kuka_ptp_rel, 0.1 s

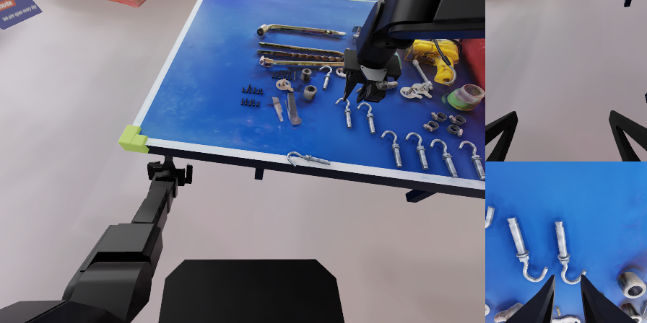R joints -92 35 112 -88 51 59 -50, 598 -229 48, -2 -1 -100, 23 97 -1, 27. L joints 15 -6 -1 40 -3 2 1, 606 282 -289, 83 11 -55, 1 -98 -18, 99. Torso joints 151. Base. Camera 219 25 407, 50 0 -87, 0 -100 0

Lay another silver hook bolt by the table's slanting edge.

R: PTP_REL {A1 -0.08, A2 -0.98, A3 0.00, A4 2.57, A5 0.00, A6 -0.55, A7 -1.29}
R: GRIP(28.4)
SET_base({forward 0.0, left 0.0, turn_left 0.08})
